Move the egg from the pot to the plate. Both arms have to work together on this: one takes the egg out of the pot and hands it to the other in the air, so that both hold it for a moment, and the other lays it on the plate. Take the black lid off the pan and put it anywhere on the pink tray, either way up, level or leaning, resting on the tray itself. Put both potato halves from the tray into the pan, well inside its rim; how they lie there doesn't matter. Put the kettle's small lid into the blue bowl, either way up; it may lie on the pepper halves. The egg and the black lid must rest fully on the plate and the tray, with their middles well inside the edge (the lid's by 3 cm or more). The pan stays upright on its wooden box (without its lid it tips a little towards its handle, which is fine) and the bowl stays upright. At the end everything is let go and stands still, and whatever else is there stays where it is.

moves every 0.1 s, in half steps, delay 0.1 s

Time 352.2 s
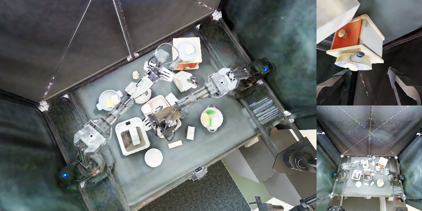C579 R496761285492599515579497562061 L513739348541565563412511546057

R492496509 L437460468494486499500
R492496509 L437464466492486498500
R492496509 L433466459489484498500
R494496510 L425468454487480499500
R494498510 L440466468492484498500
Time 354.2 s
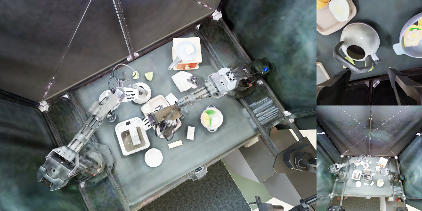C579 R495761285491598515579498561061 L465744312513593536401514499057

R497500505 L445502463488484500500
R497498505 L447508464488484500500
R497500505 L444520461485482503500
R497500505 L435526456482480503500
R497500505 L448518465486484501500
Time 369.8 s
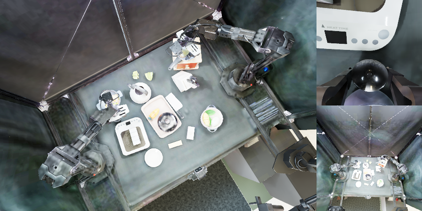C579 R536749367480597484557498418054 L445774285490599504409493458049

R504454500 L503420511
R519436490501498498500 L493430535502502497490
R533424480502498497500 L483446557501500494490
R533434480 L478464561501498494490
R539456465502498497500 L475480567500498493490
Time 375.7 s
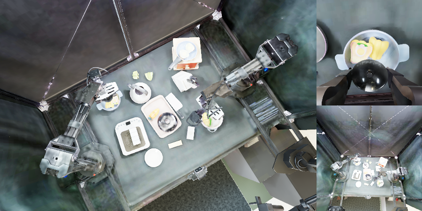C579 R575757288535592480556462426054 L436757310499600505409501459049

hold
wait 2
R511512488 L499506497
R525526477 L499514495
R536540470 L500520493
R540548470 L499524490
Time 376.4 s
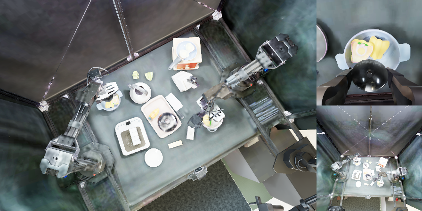C579 R575758286533592479558463427054 L436758310499600506409501459049

R532550481 L498526487
R521550491 L496526486
R514544499 L498526487
R512536500 L497524489
R514532499 L497524489
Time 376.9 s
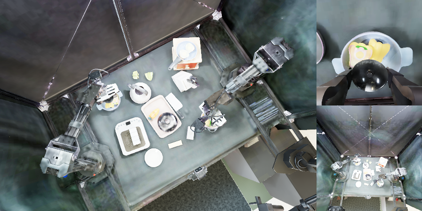C579 R580767281533592479557463427054 L436761309499600506409502460049

R514528499 L497524489
R513526501 L497526489
R510526503 L497526489
R509524505504500498500 L497522489
R508520507505500499500 L497520489
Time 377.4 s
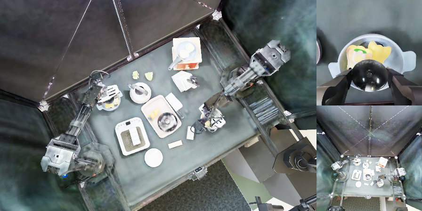C579 R581773280533592479557463427054 L436765309499600506409502460049

R508516507508500502500 L499520490
R508512507510500503500 L496518491
R508510507510502503500 L496518491
R507508508510500503500 L496518491
R505506507505500503500 L496516491
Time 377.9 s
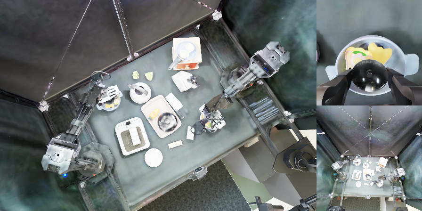C579 R581775280531593483558467426054 L436768309499600506409502460049

R505506507 L498512492
R507506508504500500460 L498508492497500501514
R507506508504500500460 L496508491497500501513
R507504508503502499460 L496508491497498501512
R505504507503502499460 L497508489
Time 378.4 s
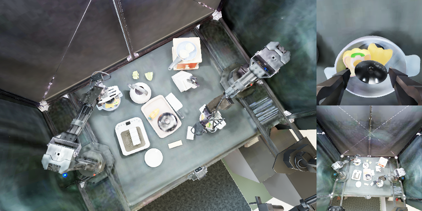C579 R581775280530594484559468426045 L436769309499600506408502460059

R505504507503502499460 L496506491
R500500500500500500490 L500500500500500500500
L500500500
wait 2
R499486502 L500482500
R496472502 L498464499
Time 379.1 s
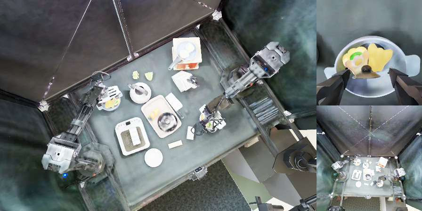C579 R581775280531594484559469426045 L436768309499600506408502460060

R494458503 L508442493502500497500
R491448504 L517430487506500494500
R487432502 L538426471509504489500
R486420504 L554428459513506485500
R477426496497506512490 L567442451514506483500
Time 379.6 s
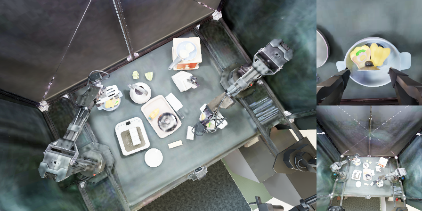C579 R580767280532594486560469427045 L439757306503600508409506460060

R471438490498508520490 L568460442511506481500
R470450487497508521490 L562472446510506483500
R469460482497508526490 L560476445510506483500
R465466477496508530490 L563476444511506481500
R461468475496508530490 L563478444511506481500
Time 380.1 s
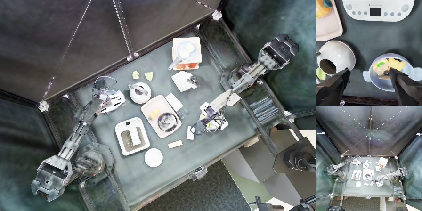C579 R574757278518597485560477423045 L453748296517597517409522465060

R462468474496508530490 L564478442511506481500
R462468474495508532490 L564478442510506483500
R462468474495508532490 L564476442510506483500
R461468475497508533490 L564478442511506481500
R459466474497508533490 L564478442511506481500
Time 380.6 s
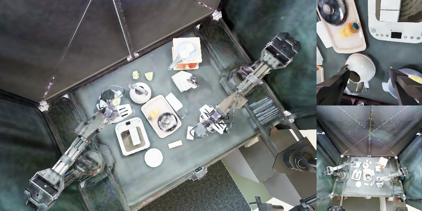C579 R567753273497599484559489420045 L466742285531592524412537471060

R459464474495508532490 L564478442513508482500
R473472482496504523490 L541490461508506491500
R472474484496506523490 L541490461508506491500
R468470479494508527490 L546488457508504486500
R464466475494508531490 L560480445512508484500
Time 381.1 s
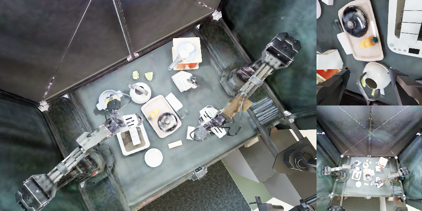C579 R560750269478596485556500417045 L478737276542585530416550477060

R473472482496504523490 L542490460508508491500
R472474484497504521490 L542492460508508491500
R467470481497506526490 L545488459510504487500
R461470475496508530490 L561480447512508484500
R474480481497504521490 L544488461510508490500
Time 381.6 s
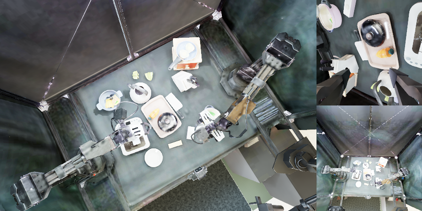C579 R554745266463591484553507415045 L487733268551579534422559481060

R473480480497504521490 L541490461510508490500
R467476481498508524490 L547486458511506488500
R463472476497508529490 L562482446513510485500
R474480481497504521490 L545490459510510490500
R473480482499504522490 L544488463512508491500
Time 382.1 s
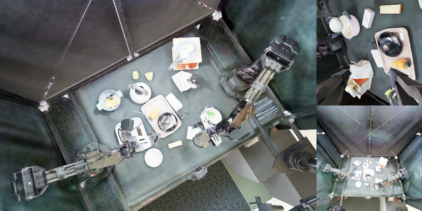C579 R548742262447583486546515413045 L498728258561570537429569488060

R468474479497506526490 L552484463513506489500
R465472477497506529490 L566478446515510486500
R473476482499504522490 L549482459513510489500
R472478484500504521490 L551490472512508491500
R472476484497506521490 L555496481509506492500
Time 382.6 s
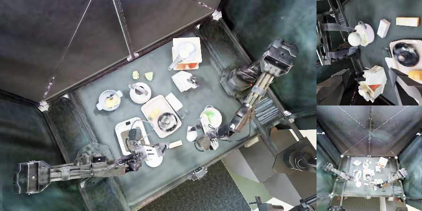C579 R542738258432573488540523411045 L509724249569560540436577496060

R472478484497506521490 L558500480509508492500
R478478485498504520490 L550500478508508493500
R483482490498504515490 L540500484507506495500
R486482492497502512490 L530504492506504497500
R486482492497502510490 L526506499505504499500
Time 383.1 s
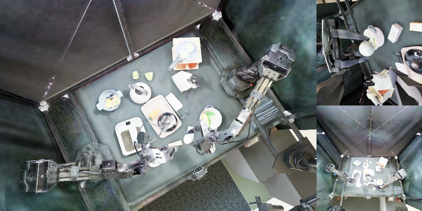C579 R538736255424565490535527410045 L518723246573554541440580500060

R487484495498502508490 L523508500
R490484494498504508490 L520510502
R489486496498504508490 L518508506
R491486495497502510490 L518508506
R491486495498502508490 L514508508
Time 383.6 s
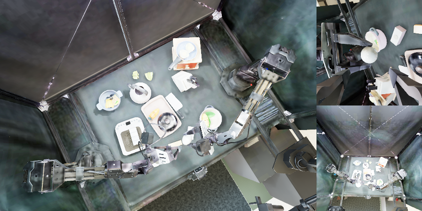C579 R536735254421561491532528410045 L522725246575553540441581503060

R496488495497502505490 L510504506
R497490498 L506500506
R498488499 L505500503
R498488499 L502500504
R497490501
R498488499 L502500504
R498488499 L503500502
R498490499
R498488499
R497488498
R497490498 L503502502
R497490501
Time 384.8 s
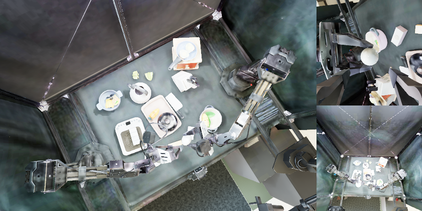C579 R535734253420559491531529410045 L524726247575553540441581503060

R498490499
R498490499
R498490499
R498490499
R497490501
R498492499
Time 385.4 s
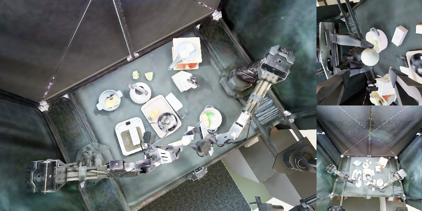C579 R535734253420559491531529409045 L524726247575553540441581503060

R499494502
R499494502
R498494503
R499496502
R499496502
R500496500
R499494502
R499496502 L514516508503500499500
R500496500 L529526514506500497500
R500496500 L537534519506500497500
R499496502 L537530517
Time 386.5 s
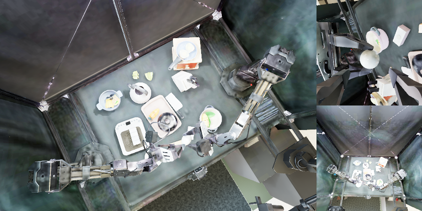C579 R535734253419559491531529409045 L527729249575551542442581505060

R500496500 L525516512
R500496500 L521512512
R500496500 L519510511
R500496500 L520510509
R500496500 L517508507
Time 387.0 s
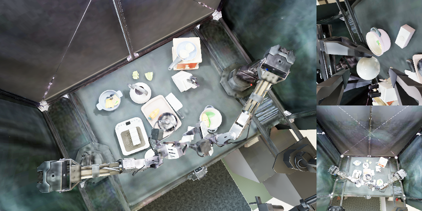C579 R535734253419559491531529409045 L533733251575551542442581507060

R500496500 L510502506
R500496500 L509504505
R500494500 L510502506
L512506507
R500496500 L513504505
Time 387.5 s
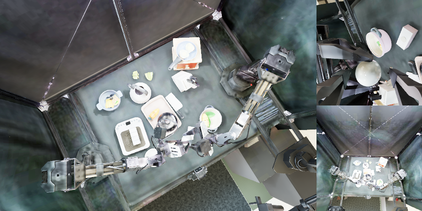C579 R535734253419559491531529409045 L535735253575551542442581507060

R500496500 L506502506498500499460
R500496500 L503498502498500499460
R499496502 L502496501498500499460
R500496500 L499498502498498499460
R500496500 L501496503499498497460
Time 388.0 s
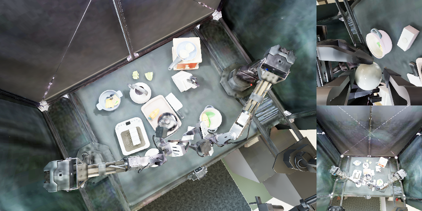C579 R535734253419559491531528409045 L537736253575551542442581507042

R499496502 L499498502499498497460
R499496502
R496496502 L499496502
R496496502 L499496502
R497496501 L495498504
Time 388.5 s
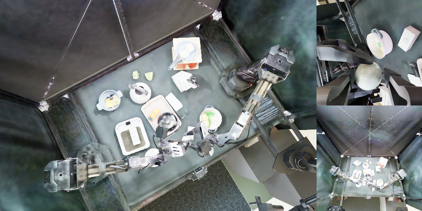C579 R535734253419559491531528409045 L537735253576550542442581507042

R497496501 L495498504
R497496501 L499496502
R497496501 L496498502
R497496501
R497496501 L496498502
R497496501 L496498502
L496498502
R500496500499500502518 L496498502
R497498501499500502518 L498498503
R497496501499500502515 L495500504
L497500501
hold
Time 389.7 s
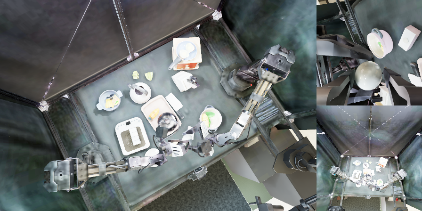C579 R535733252419558490531529409060 L537735253576550542442581507042

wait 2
R522488506 L497496501
R542472508
R564466514502500497500 L485490494
R580470514504496493500 L471482486
R575478518505496491500 L465476480
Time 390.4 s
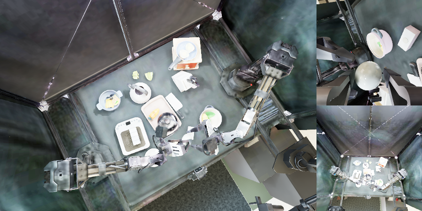C579 R541727254419558491529527408060 L536735254575550542442581506042

R574486529506498485500 L461486475504504505490
R576496540508498479500 L460496470508508509490
R581500544507498476500 L455506469509508512490
R561506531506498482500 L467504474506508510490
R557510529507498481500 L459522474512510516490
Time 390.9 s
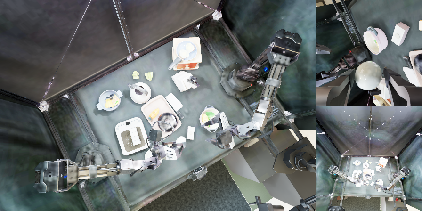C579 R556721261426566491532524408060 L529733250574552543439578511042

R558512531509498480500 L450538471518514524490
R547510523508498486500 L442548464523518532490
R526514511507498492500 L439550462523520532490
R512518503507496495500 L438552464523518532490
R506516501506496497500 L438550464523518532490
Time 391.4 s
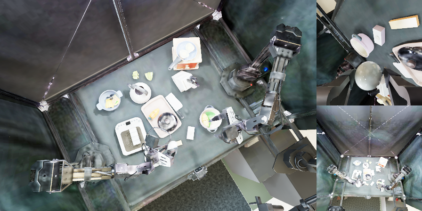C579 R563720266432573492534522408060 L519741245568559543427562529042

R506516501505498499500 L437552466525520533490
R506516501505498499500 L437552466525520533490
R504516500505498499500 L436554467525518533490
R505516499505498499500 L437554466525518533490
R504514500505498499500 L436556467526520536490
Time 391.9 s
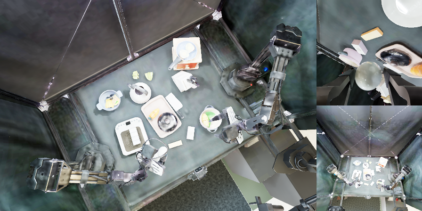C579 R564720266432573492534522409060 L507752238559566546421537548042

R505516499505498499500 L435556469526520536490
R504514500505498499500 L435558472526518536490
R505516499505498499500 L439558474525516533490
R505514499505498499500 L458566489520512525490
R504516500505498499500 L476572505516510521490
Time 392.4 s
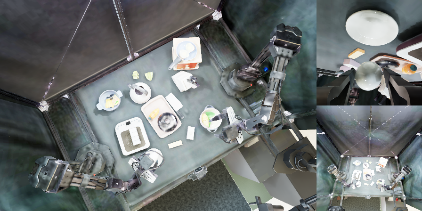C579 R564720266432573492534522409060 L496762232550570551423509563042

R505516499505496499500 L489566515509506512490
R505514499505498499500 L495558516505502507490
R505514499505498499500 L494550515
R505516499505498499500 L491544508
R505514499505498499500 L489530507
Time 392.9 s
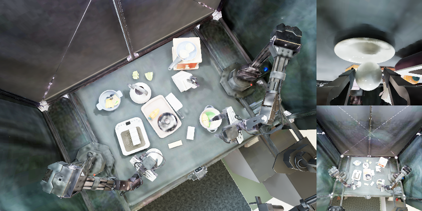C579 R564720266432573492534522409060 L496772233548570553425502566042

R505516499505498499500 L487518506
R505516499505498499500 L487510506501500503521
R505514499505498499500 L485510505501498503521
R505516499505498499500 L485508505501498503518
R504514500505498499500 L485508505
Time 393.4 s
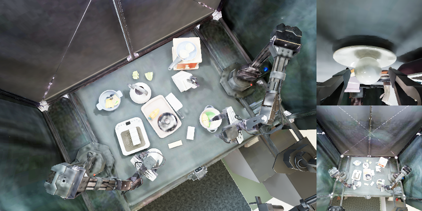C579 R564720266432573492534522409060 L496775233548570552425502566059

R505514499505496499500 L484508507
R504514500505498499500 L484510507
R505516499 L487508506
R505516499505498499500 L487508506
R504514500505498499500 L487508506
R505516499505498499500 L479490497
R504514500505498499500 L471472490
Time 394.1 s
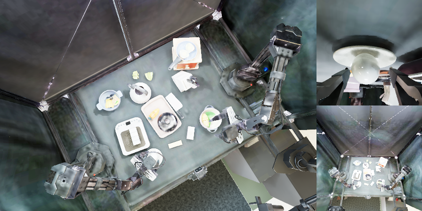C579 R564720266432573492534522409060 L496775233548570553425502566060

R505514499505498499500 L468452479
R505516499505498499500 L467444474
R504514500505498499500 L468442475
R505516499505498499500 L476442477
R504516498505498499500 L480448482
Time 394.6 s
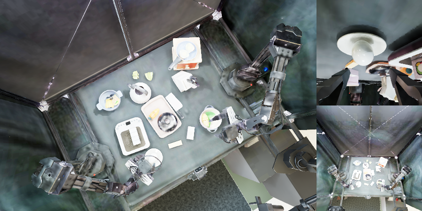C579 R564720266432573492534522409060 L490765229547571553425500566060

R505516499505498499500 L484458484
R505516499505498499500 L490474490
R504514500505498499500 L492478491
R504516498505498499500 L492480491
R505516499505498499500 L494478490
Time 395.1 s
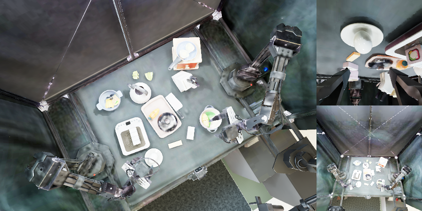C579 R564720266432573492534522409060 L488758227546571554424501565060

R505516499505498499500 L494480490
R505516499505498499500 L494482490
R504516498505498499500 L494484490
R505516499505498499500 L494482490
R504514498505498499500 L495488493
